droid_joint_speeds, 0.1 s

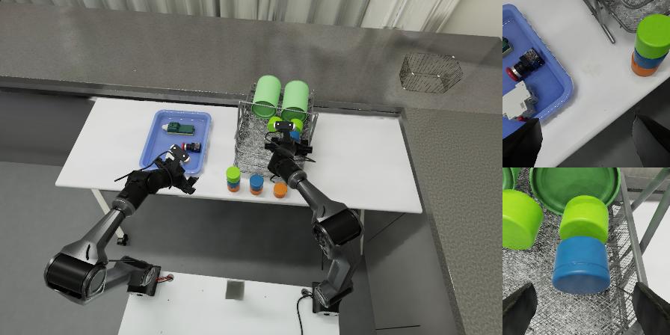R joints 33 103 -81 -58 46 69, 464 -154 216, 78 -23 -58, -14 -97 19, 73. L joints -13 70 -49 -13 35 33, 308 194 203, 59 -25 -77, -56 -81 -17, 74. Camera -142 -44 1011, 52 3 -85, 9 -100 2

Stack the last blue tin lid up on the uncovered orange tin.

[-0.15, 0.21, -0.09, -0.08, -0.19, 0.04, 0.26, 0.00, 0.00, 0.00, 0.00, 0.00, 0.00, 0.26]
